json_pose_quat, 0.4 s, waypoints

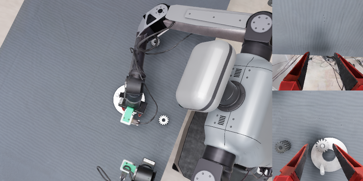R 305 97 61, -4 32 -95, 100 3 -4, 59. L 169 310 101, -1 0 -100, -1 -100 0, 59. Camera 237 226 1376, 6 -16 -98, -93 -37 0
{"right": {"position": [0.305, 0.097, 0.061], "rotation": [0.128, -0.691, -0.705, -0.098], "gripper": 0.059}, "left": {"position": [0.169, 0.310, 0.101], "rotation": [0.001, -1.000, 0.007, 0.003], "gripper": 0.059}}

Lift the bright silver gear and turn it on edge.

{"right": {"position": [0.346, 0.036, 0.102], "rotation": [0.303, -0.627, -0.698, -0.164], "gripper": 0.060}, "left": {"position": [0.169, 0.280, 0.101], "rotation": [-0.011, -0.993, 0.115, -0.002], "gripper": 0.060}}
